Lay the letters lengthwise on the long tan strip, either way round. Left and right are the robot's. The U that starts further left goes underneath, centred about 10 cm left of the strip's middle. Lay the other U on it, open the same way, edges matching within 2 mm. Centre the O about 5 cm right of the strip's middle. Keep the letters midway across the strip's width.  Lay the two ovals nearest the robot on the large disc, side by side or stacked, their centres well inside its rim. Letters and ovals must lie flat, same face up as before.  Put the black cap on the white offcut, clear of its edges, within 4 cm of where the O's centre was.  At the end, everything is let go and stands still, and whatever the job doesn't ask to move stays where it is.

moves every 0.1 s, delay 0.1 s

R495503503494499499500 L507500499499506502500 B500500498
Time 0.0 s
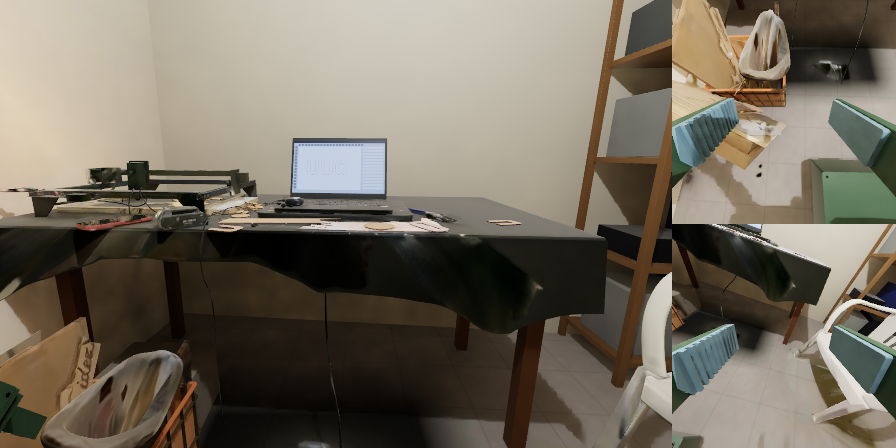C512 R618557305500536593596475510086e687562216 L397583333499581559600502498086e333571306 E500512

R491506505488500499500 L513500498497511504500
R483512509482500499500 L519500497495520506500e497487498
R475517513478499498500 L523500497493528509500e495485495
R469521517477499497500 L522500496492532510500
R464522519477499497500 L523500496491535511500
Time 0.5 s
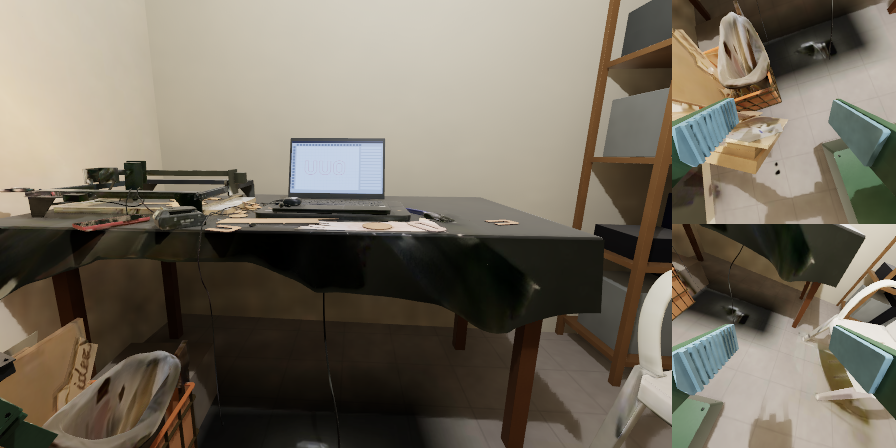C512 R605562311497562578595478521086e674525208 L406583331510587549589514456086e334567307 E500512

R463522519478499497491 L524500496491535511491
R463522520478499497491 L524500495490535511491e512486513
R462522520478499497490 L523501495490536511491e513481512
R462522519479498497493 L522499496491536511493
R462522519478498497500 L523500496491536511500
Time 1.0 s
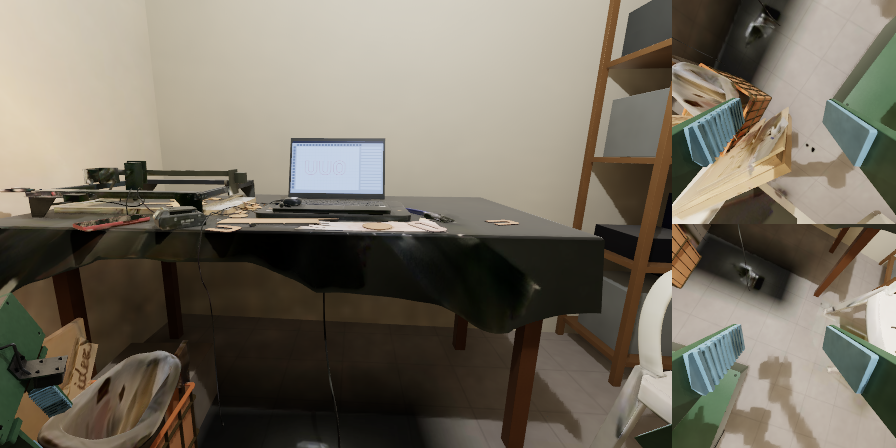C512 R585573321497588548594486532072e650487239 L419583328515596523536516408074e343562316 E500512

R461521519478499497500 L523500495491536511500e529483522
R464520518478499498500 L524500496492534511500e528477519
R468518515479498498500 L523499496493531510500
R477514510480498497500 L519499496494525508500
R485510506481498497500 L516500497495519506500e520481509
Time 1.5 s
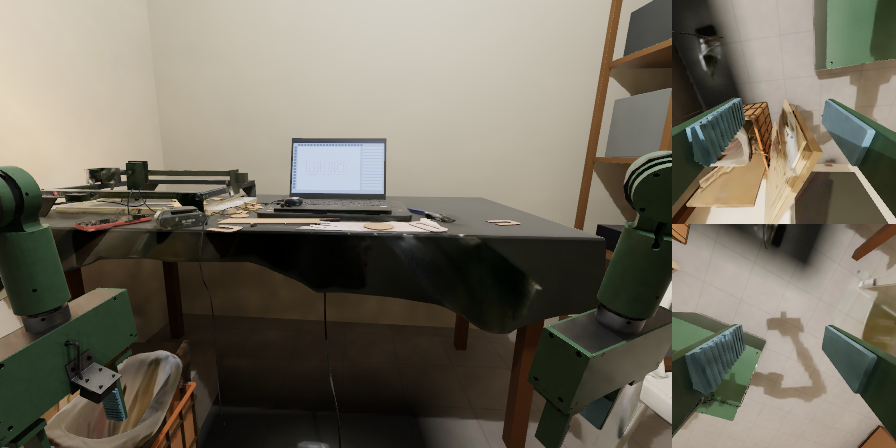C512 R568581330499600510592497539072e633483272 L431583325503600503475504403074e357555325 E500512

R493505503489499499500 L509500499497510504500e507483502
R498503501 L502499500
hold
hold
R500493501e497492501 L500493500e500494500
R500486501e497485501 L500486500e500487500
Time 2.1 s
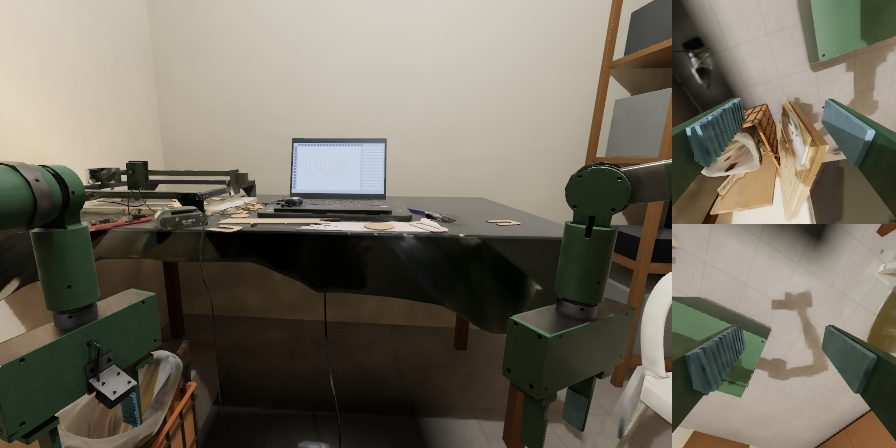C512 R566583330499600500591500541072e629485282 L433583325500600500467500406074e361550327 E500512

R500483501e498482501 L500483500e500484500
R500483501e498482501 L500483500e500484500
R500483501e498482501 L500482500e500483500
R500483500e499482501 L500482500e500483500
R499482500e499482501 L500482500e500483500
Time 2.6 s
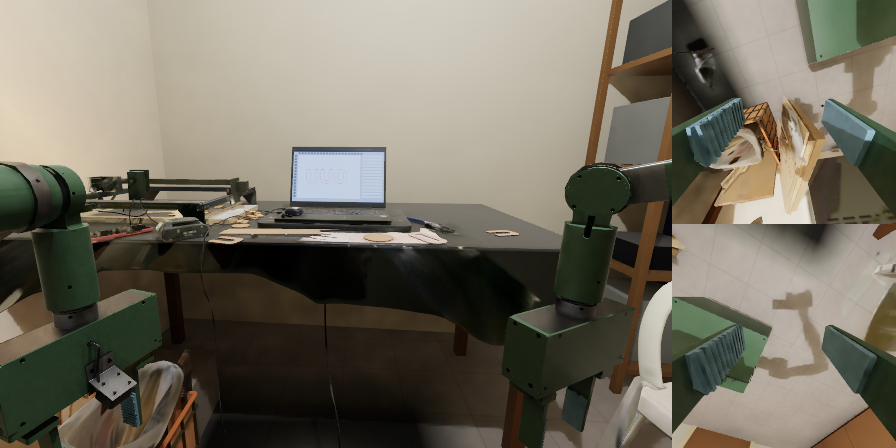C512 R566583331499600500591501541072e628485282 L433583325500600500467500406074e361551327 E500512

R499482501e499483501 L500482500e500483500
R500483501e499483501 L500483500e500484500
R500484500e499480503 L500484500e500484501
R500482500e499479503 L500481500e500482501
R500482501e499481502 L500482500e500483500
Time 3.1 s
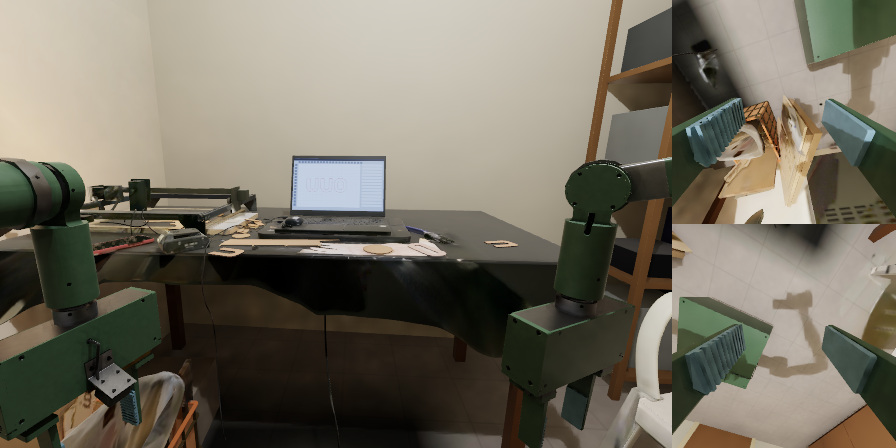C512 R565582331499600500591501540072e628485282 L433583325500600500467500406074e361551327 E500512

R500483501e499482501 L500482500e500483500
R500483501e498482501 L500482500e500483500
R500483501e499482501 L500483500e500483500
R500482500e499482500 L500483500e500483500
R500482500e499482500 L500482500e500483500
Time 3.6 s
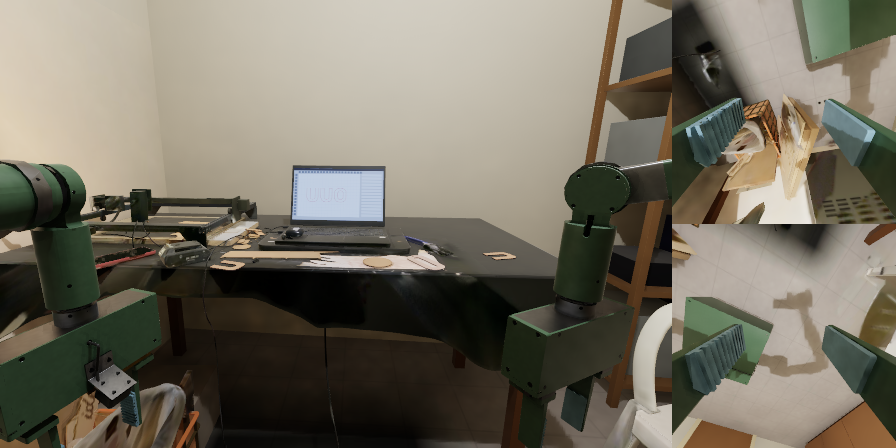C512 R565582331499600500591501540072e628485282 L433583325500600500467500406073e361551327 E500512

R500483500e499482501 L500482500e500483500
R500483500e499482501 L500482500e500484500
R500482501e499482501 L500482500e500484500
R500482501e499483501 L501483500e500483500
R500482500e499483501 L500483500e500483500
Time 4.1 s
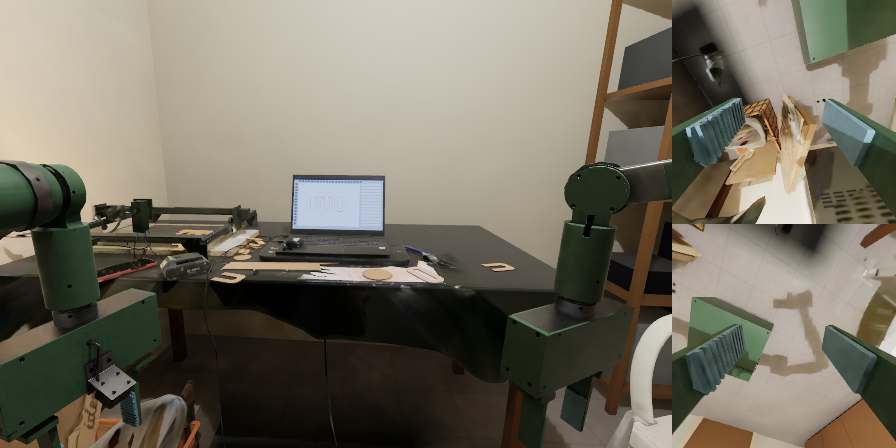C512 R566581331499600500591501540072e628484282 L433582325500600500467500406073e361550327 E500512

R500483500e500480503 L500483500e500484501
R500482500e500479503 L500482500e500483501
R500482500e499481502 L500482500e500483501
R500483500e499482501 L500482500e500483500
R500483500e499482501 L500482500e500483500
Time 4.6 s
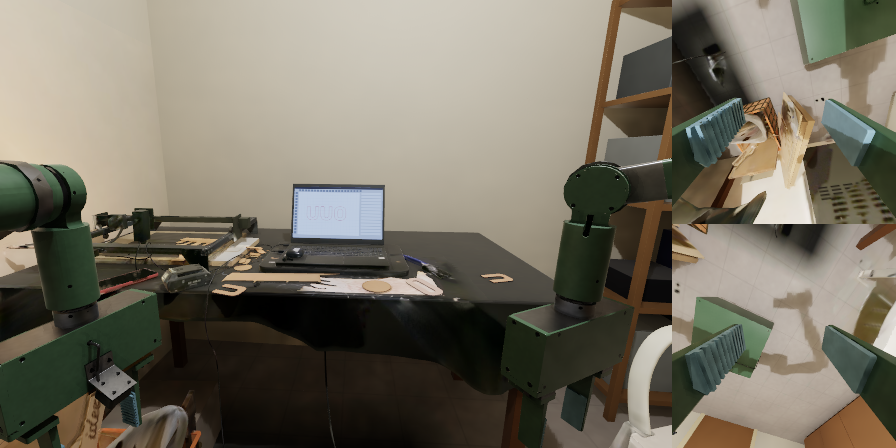C512 R565582331499600500591501540072e628485282 L433583325500600500467500406073e361551327 E500512

R500482501e499482500 L500482500e500483500
R500482501e499483500 L500482500e500483500
R499483500e500481503 L500483500e500484501
R500482500e500479502 L501482500e500482501
R500489500e500488501 L501489500e499489500
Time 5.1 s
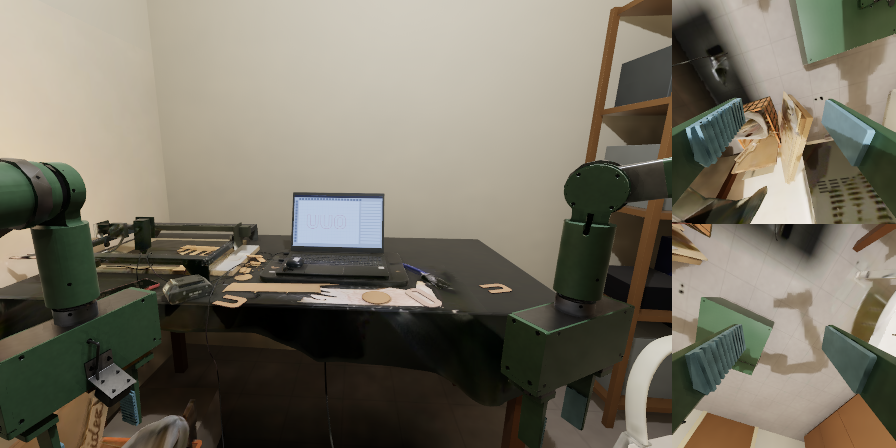C512 R565582331499600500592501540072e628486282 L433583325500600500466500406073e362552327 E500512

R500496500e500496501 L500497500e499497500
Re499499501 Le499501500
Re499499501 Le500500500
Re499499501 Le500500500
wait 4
E485662
E485662
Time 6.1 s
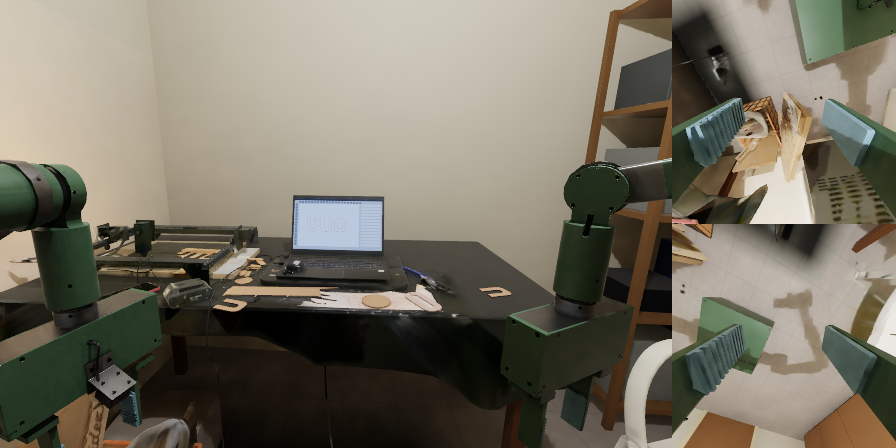C521 R562580331499600500590501543072e627483284 L430581321500600500469500405073e359549321 E499518

E494616
E499546
E500509
hold
hold
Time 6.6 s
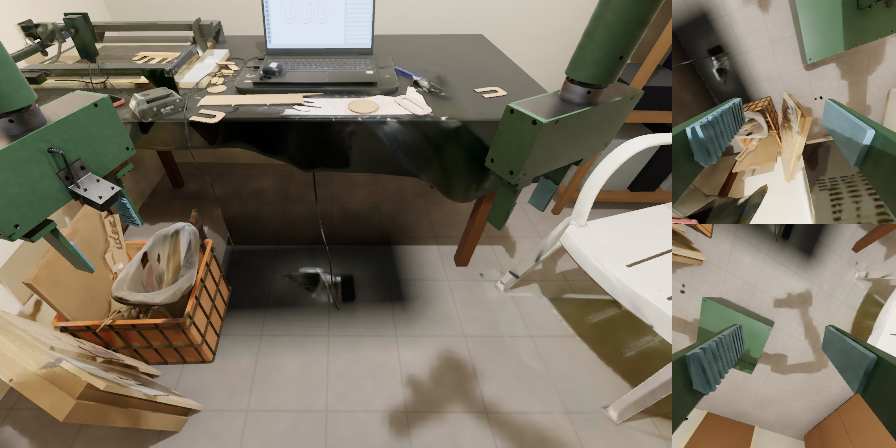C544 R560574329499600500589501545072e625477285 L428575316500600500472500404073e357543316 E497544

B505500500
B510500500
B515500500
B518500500
B519501500
B519501500
B519501500
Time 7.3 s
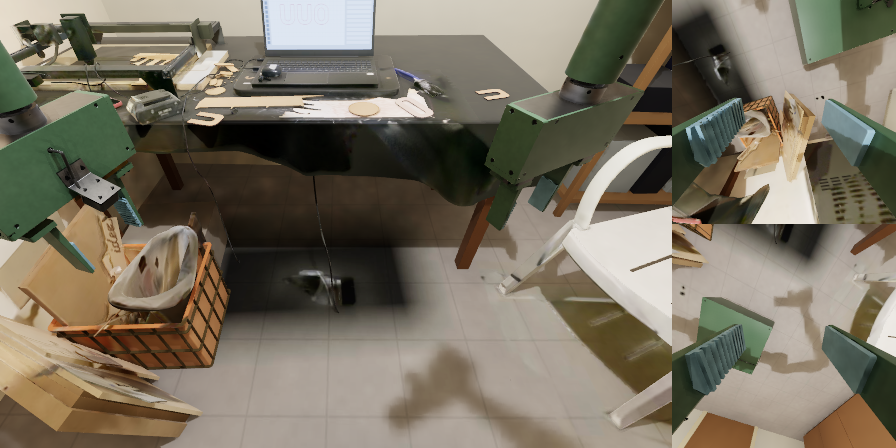C544 R560574329499600500589501545072e625477284 L428575316500600500472500404073e357543315 E497544

B519501500
B519501500
B519501500
B519501500
B519501500
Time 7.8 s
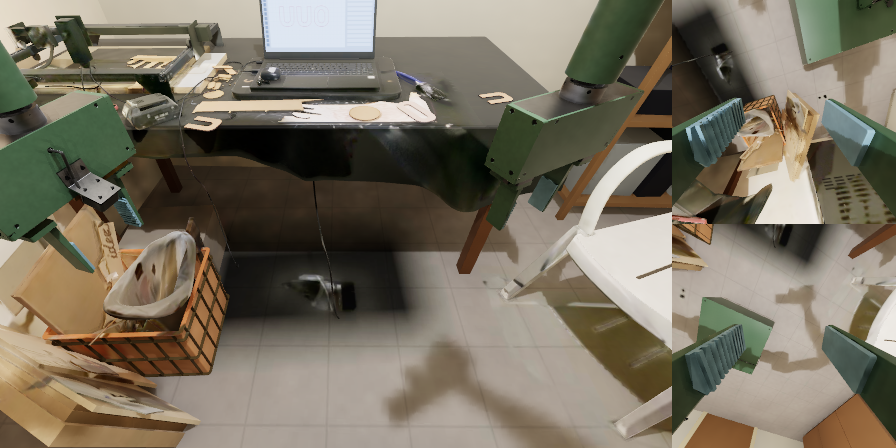C544 R560574329499600500589501545072e625477284 L428575316500600500472500404073e357543315 E497544

B519501500
B519501500
B519501500
B520501500
B520501500
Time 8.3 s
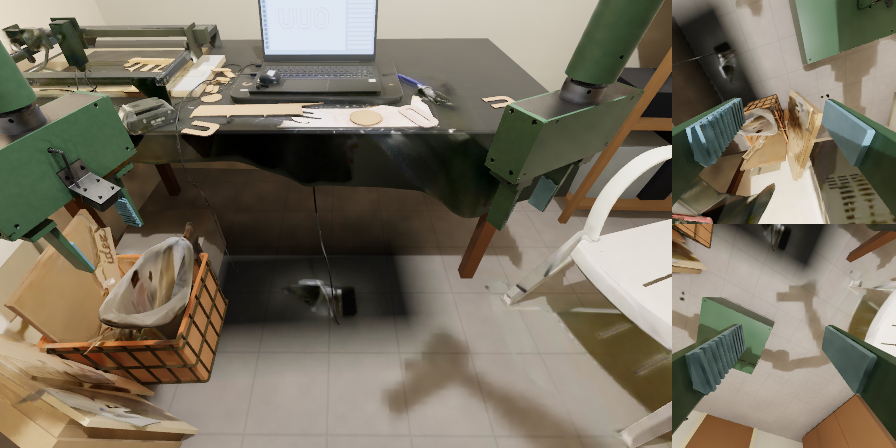C544 R560574329499600500589501545072e625477284 L428575316500600500472500404073e357543315 E497544

B520501500
B519501500
B519501500
B519501500
B519501500
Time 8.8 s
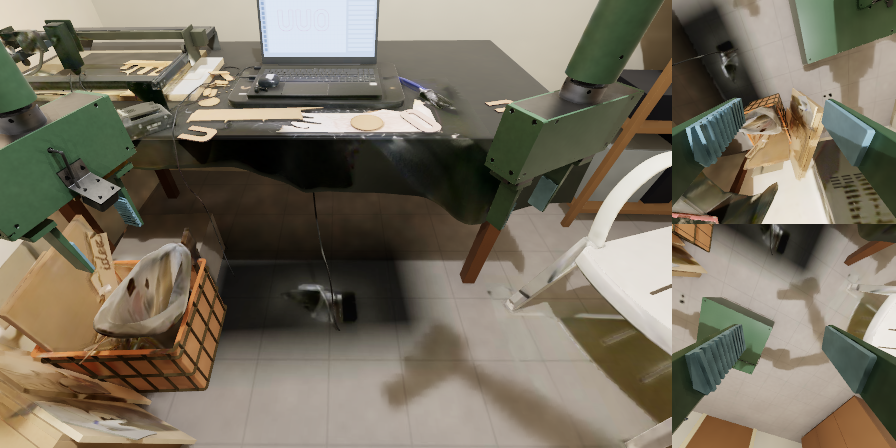C544 R560574329499600500589501545072e625477284 L428575316500600500472500404073e357543315 E497544

B519501500
B519501500
B519501500
B519501500
B519501500
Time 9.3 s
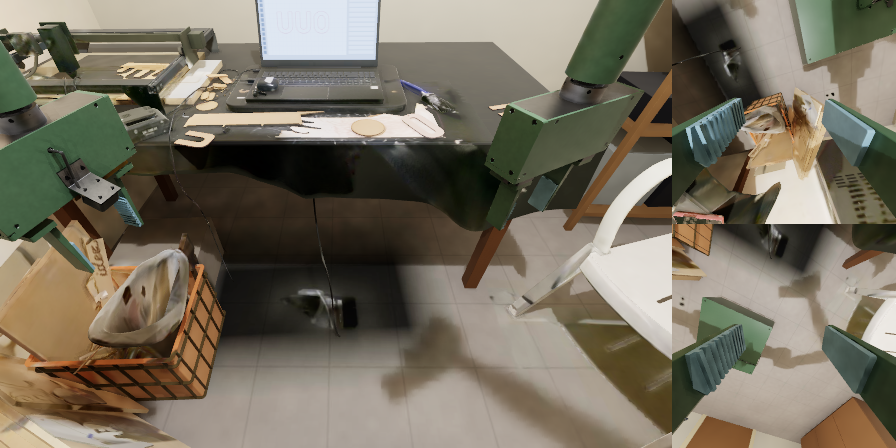C544 R560574329499600500589501545072e625477284 L428575316500600500472500404073e357543315 E497544

B519501500
B519501500
B519501500
B519502499
B519502500
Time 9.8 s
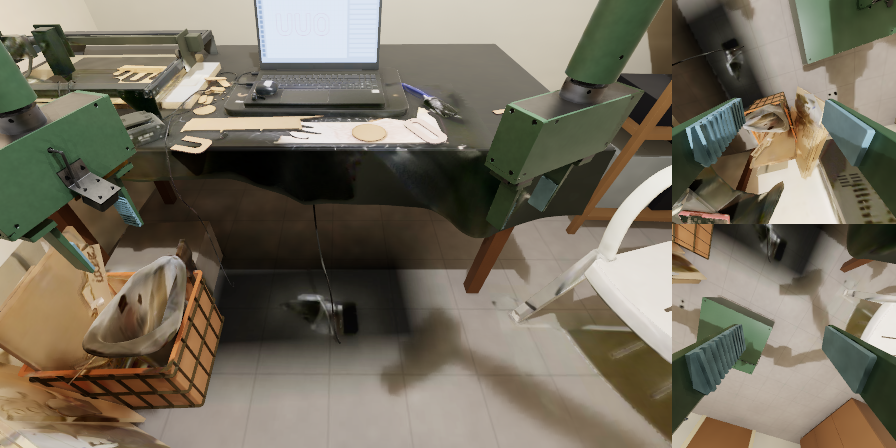C544 R560574329499600500589501545072e625477284 L428575316500600500472500404073e357543315 E497544

B519502500
B519501500
B520501500
B520501500
B520501500
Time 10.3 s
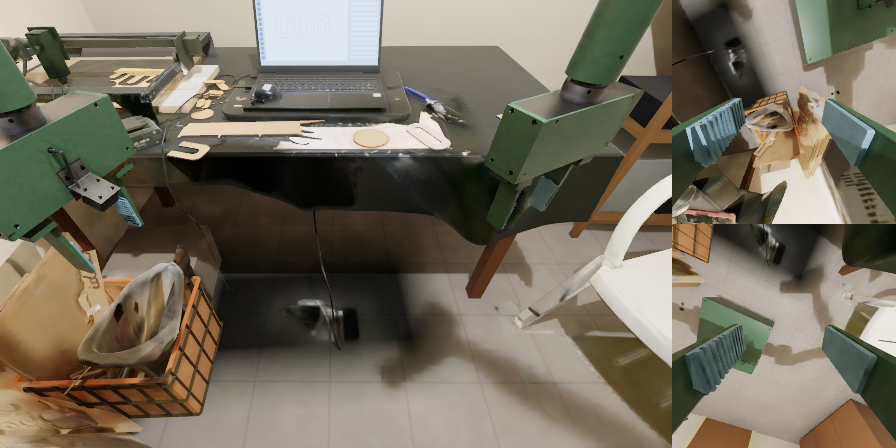C544 R560574329499600500589501545072e625477284 L428575316500600500472500404073e357543315 E497544

B519501500
B519501500
B519501500
B519501500
B519501500
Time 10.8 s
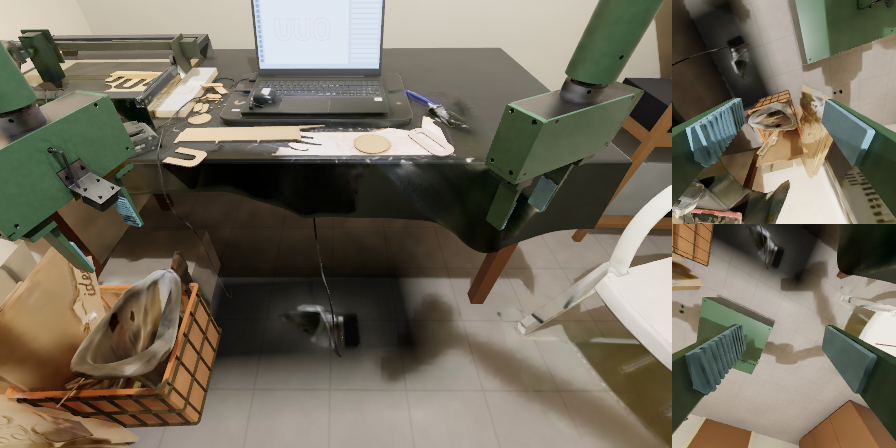C544 R560574329499600500589501545072e625477284 L428575316500600500472500404073e357543315 E497544

B519501500
B519501500
B519501500
B519501500
B519501500
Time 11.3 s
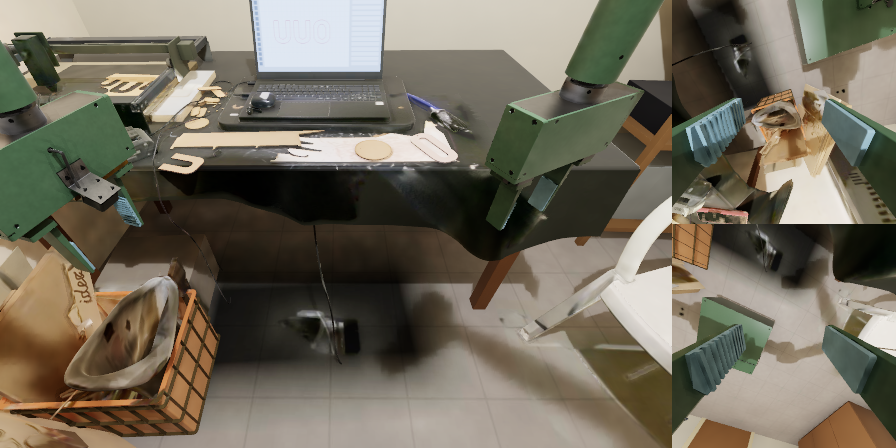C544 R560574329499600500589501545072e625477284 L428575316500600500472500404073e357543315 E497544

B519501500
B519501500
B519501500
B519501499
B519501499
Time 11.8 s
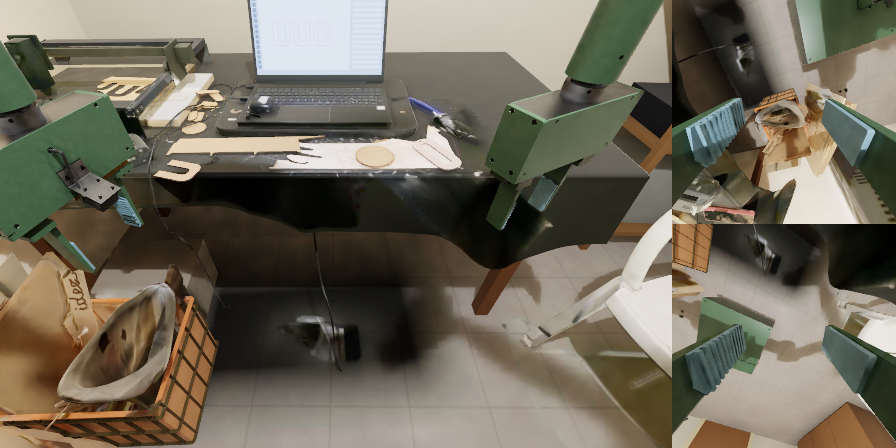C544 R560574329499600500589501545072e625477284 L428575316500600500472500404073e357543315 E497544

B519501500
B520501500
B520501500
B520502500
B519502500
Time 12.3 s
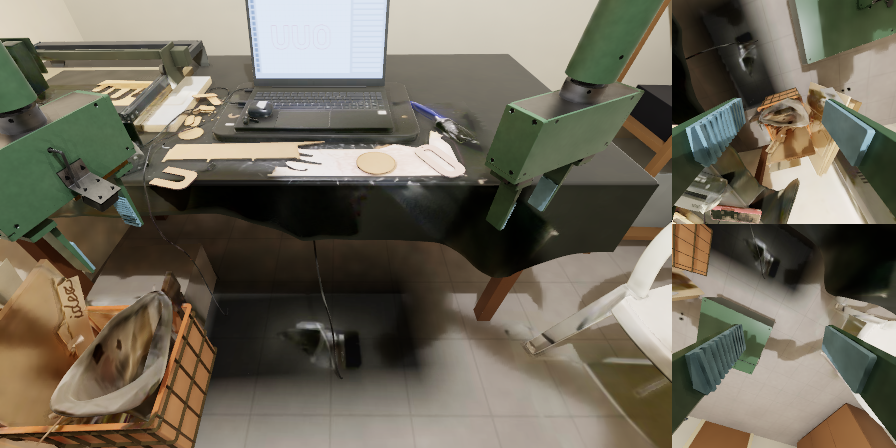C544 R560574329499600500589501545072e625477284 L428575316500600500472500404073e357543315 E497544

B519502500
B519501500
B519501500
B519501500
B519501500
